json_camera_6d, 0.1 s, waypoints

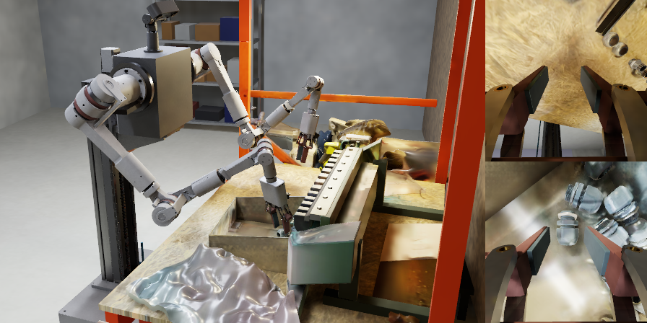R 131 221 1803, 20 85 49, 63 27 -73, 43. L 243 -12 2214, -20 97 16, 27 21 -94, 41. Camera 869, 0 -94 -34
{"right": {"position": [0.131, 0.221, 1.803], "rotation": [0.750, -0.455, 0.480, 0.631, 0.271, -0.727], "gripper": 0.043}, "left": {"position": [0.243, -0.012, 2.214], "rotation": [0.941, 0.146, 0.305, 0.272, 0.212, -0.939], "gripper": 0.041}}

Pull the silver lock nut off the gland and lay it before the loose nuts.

{"right": {"position": [0.131, 0.228, 1.805], "rotation": [0.751, -0.454, 0.479, 0.628, 0.269, -0.730], "gripper": 0.044}, "left": {"position": [0.243, -0.012, 2.215], "rotation": [0.939, 0.144, 0.311, 0.278, 0.211, -0.937], "gripper": 0.040}}
